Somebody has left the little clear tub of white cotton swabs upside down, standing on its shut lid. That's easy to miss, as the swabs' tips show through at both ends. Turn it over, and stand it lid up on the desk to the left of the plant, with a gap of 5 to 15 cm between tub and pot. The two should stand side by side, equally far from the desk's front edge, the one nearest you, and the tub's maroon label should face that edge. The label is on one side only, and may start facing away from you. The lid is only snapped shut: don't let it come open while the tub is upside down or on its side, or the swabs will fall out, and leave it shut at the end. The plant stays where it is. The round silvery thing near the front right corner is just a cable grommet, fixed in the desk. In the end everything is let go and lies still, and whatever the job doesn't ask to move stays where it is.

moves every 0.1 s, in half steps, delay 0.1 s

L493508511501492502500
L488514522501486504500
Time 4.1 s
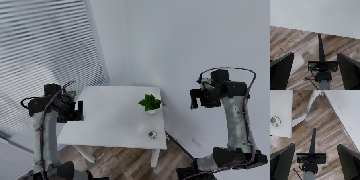C545 R585640352494588548600502508087 L410644336495589545600501509087

L478528542504472507500
L471538561508462510500
L464548573511452513500
L457548584515446514500
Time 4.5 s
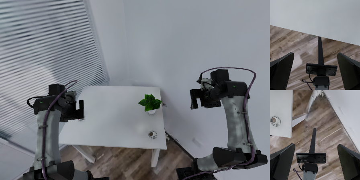C545 R585640352494588548600502508087 L408648340488589544598504519087

L464530565515456512500
L463526567519456513500
L465530569523454515500
L470528558520462512500
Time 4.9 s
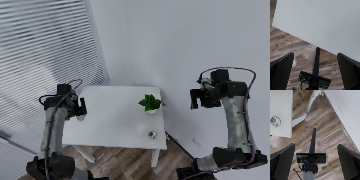C545 R585640352494588548600502508087 L404655349474586544592508538087

L468536564520460512500
L463538569524458513500
L469532562522462512500
L466540563524462511500
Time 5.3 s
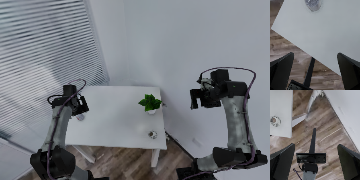C545 R585640352494588548600502508087 L400662357463581545584509554087

L461542566528462512500
L462542562526464511500
L458550563526466511500
L457548561526468509500
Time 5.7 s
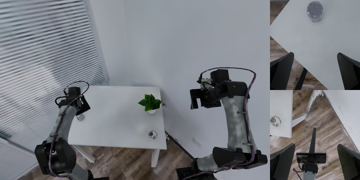C545 R585640352494588548600502508087 L396670365453576544574507566087

L458546555525472509500
L466528542521478508500
L467522537517482507500
L467520528514484508500
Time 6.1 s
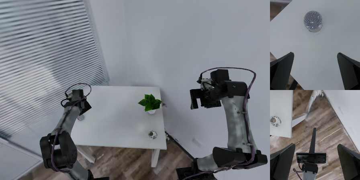C545 R585640352494588548600502508087 L392678371447572545568504573087

L465524524511486507500
L464528517509486506500
L467522514507488504500
L470518512507490504500
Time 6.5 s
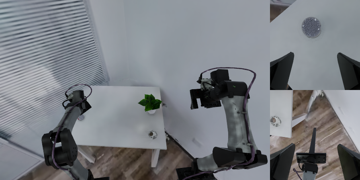C545 R585640352494588548600502508087 L390682375445570546566502575087

L472516511505490504500
L473518507505492504500
L475520508503492503500
L476520506503492503500
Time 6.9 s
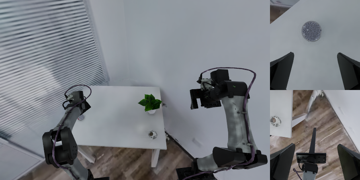C545 R585640352494588548600502508087 L388684376444568547565501576087

L480514505501494502500
L482510504501494502500
L485508502501494502500
L485508500501494502500
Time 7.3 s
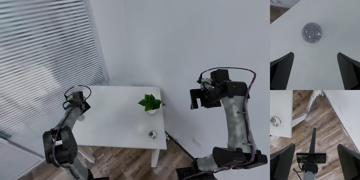C545 R585640352494588548600502508087 L387685377443568547564500577087

L485506500501494502500
L485508500501494502500
L485508500501494502500
L485508500501494502500
L486508498499494502500
L486508498499494502500
L488508499
L488506499
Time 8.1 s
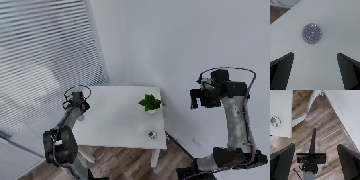C545 R585640352494588548600502508087 L387685377443568547564500577087

L488504499
L488504499
L490504499
L490504499
L490504499
L490504499
L490504499
L490502499
L492500498
L496498499
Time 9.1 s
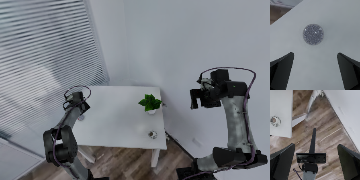C545 R585640352494588548600502508087 L386686377442568545563501578087

hold
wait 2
L487516509
L475532516
L467548522
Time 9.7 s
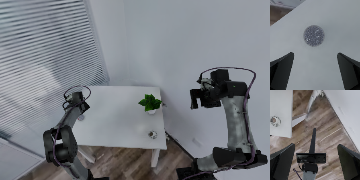C545 R585640352494588548600502508087 L384687377441567545562501579087

L469554523
L480540521
L485530523502506501500
L490524522502506501500
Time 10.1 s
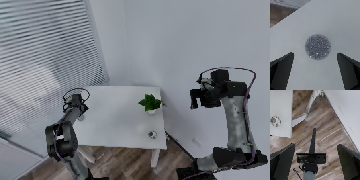C545 R585640352494588548600502508087 L379695379440567543559501581087

L493524519500508500500
L494524515499508498500
L496516514501508498500
L498514514501508498500
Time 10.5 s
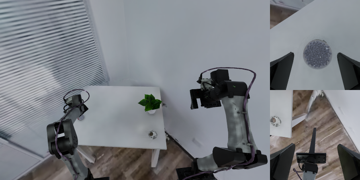C545 R585640352494588548600502508087 L376698381439567542558501581087

L500516515501510498500
L500520515499510498500
L501520513499510498500
L504516509497510497500
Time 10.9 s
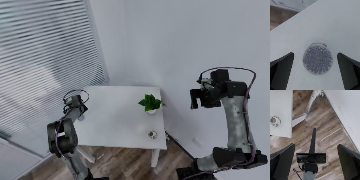C545 R585640352494588548600502508087 L375700382438566543558501582087

L508510508499510498500
L510506509499510496500
L510506509499510496500
L511506507497510495500
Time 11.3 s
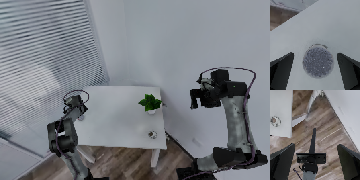C545 R585640352494588548600502508087 L374701382438566543558501582087

L511506507499510496500
L511506507499510496500
L511506507499510496500
L511506507497510495500
L509506505497510497500
L507506504497508497500
L507506504499506498500
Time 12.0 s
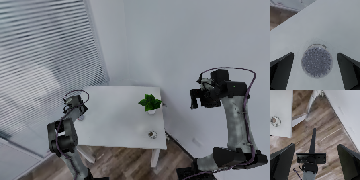C545 R585640352494588548600502508087 L375701383439566544559501581087

L507506504499506498500
L507506504499506498500
L507506504499506498500
L507506504499506498500
L507506504499506498500
L505506504499506498500
L504504501
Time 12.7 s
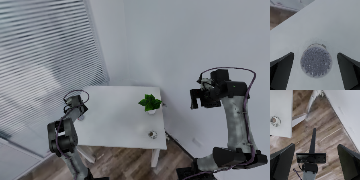C545 R585640352494588548600502508087 L375701383440567544560501580087

L502502501
hold
hold
hold
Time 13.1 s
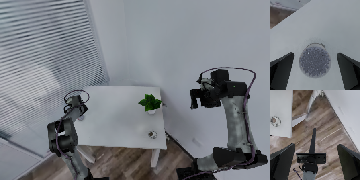C545 R585640352494588548600502508087 L375701383441567545561500579087

L501502498498500499460
L501502498498500499460
L500502500498500499468
L500500500498500499486
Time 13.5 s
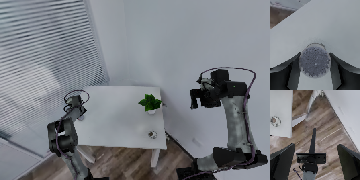C545 R585640352494588548600502508087 L375702383441567545561500579052

L501500498498500499487
L500500500500500500487
L500480500
L499462502
L499432502
L499404502
L499390502
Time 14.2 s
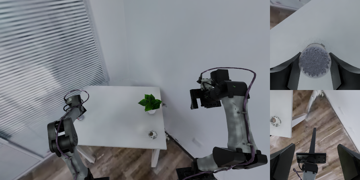C545 R585640352494588548600502508087 L375700383442568544561501579052

L502388494
L504410486
L504426485
L504438486
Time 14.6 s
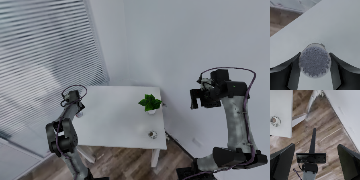C545 R585640352494588548600502508087 L375692385442568544561502579052

L503442490
L501444496505500504490
L501454498505500504490
L498460499
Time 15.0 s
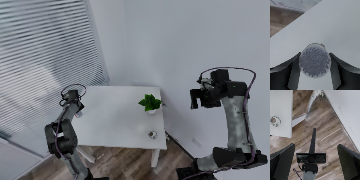C545 R585640352494588548600502508087 L375689383442569543561502579052

L501462498
L500462500506500502490
L500460500506500502490
L500460500506498502490
L500460500506498502490
L498460501508498502490
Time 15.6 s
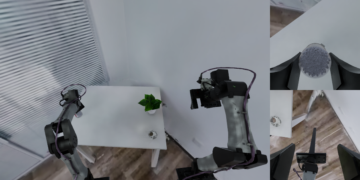C545 R585640352494588548600502508087 L376689383442569543561503579052

L498462499508498502490
L500464500508498502490
L500464500506498502490
L498464499506498502490
R481502503505502505500 L511466497508498494490
R459502505510502509500 L522470494508496486490
R433502511516504517500 L540472490507492475490
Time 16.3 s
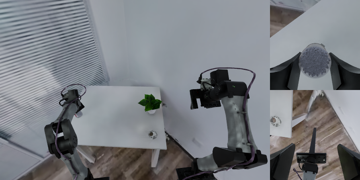C545 R584641352493588547600503508087 L376690383443570543562502579052

R416494512523508523500 L551472487508488469490
R424486514527510524500 L551470487508488469490
R422486520528512526500 L556474484507486467490
R418488526527514530500 L560476483506486464490
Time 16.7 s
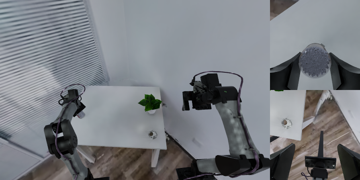C545 R573644352486585552599511509087 L381691381451577540558495581052

R412490528527514532500 L562472484506486464490
R409488531526514534500 L567472483504486462490
R408486533528516535500 L569472481504484462490
R410484536527516536500 L571472482502484461490
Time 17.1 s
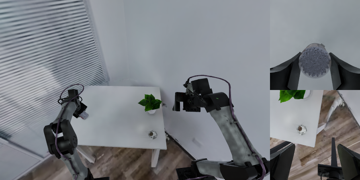C545 R558646354477578557597523508087 L388691378462585537551486585052

R409484537527516536500 L573472483502484461490
R410482540529518539500 L577470484500486461490
R410482540529518539500 L578470486500486461490
R412480542529518539500 L578470486498486460490
